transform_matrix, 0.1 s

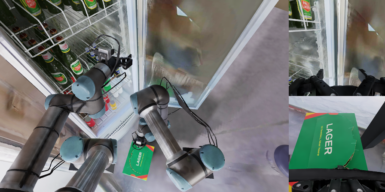R 157 37 287, -49 11 -86, 22 98 0, 0. L 417 121 1167, 90 -29 -31, -31 -95 0, 88. Camera -128 -7 1695, 51 1 -86, 5 -100 2
right matrix: -0.844 0.218 -0.490 0.157 0.186 0.976 0.112 0.037 0.503 0.004 -0.865 0.287; gripper: 0.000
left matrix: 0.294 -0.309 0.905 0.417 -0.092 -0.951 -0.295 0.121 0.951 0.004 -0.308 1.167; gripper: 0.088

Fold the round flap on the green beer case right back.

right matrix: -0.845 0.216 -0.488 0.154 0.185 0.976 0.112 0.020 0.501 0.005 -0.865 0.327
left matrix: 0.294 -0.308 0.905 0.417 -0.091 -0.951 -0.295 0.121 0.951 0.004 -0.308 1.167
